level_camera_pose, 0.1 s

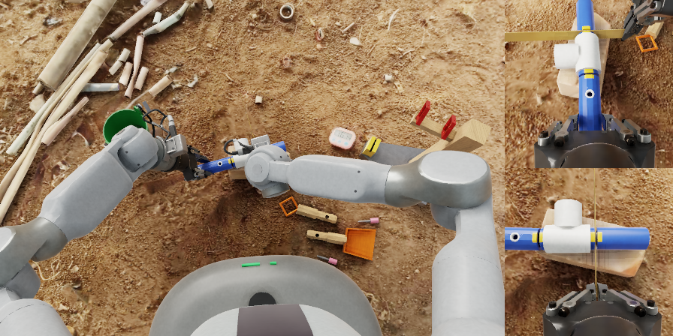R 38 1154 280, 1 98 17, 96 -6 28, 2. L -117 1160 308, 47 88 9, 25 -3 -97, 32. Camera 1255, 0 97 26, 100 0 0
R510788320501598517596494528002 L471790327547588509525497403032

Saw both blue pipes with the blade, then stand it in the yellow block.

R508788324501598518596494528000 L471790327547588509525497403000
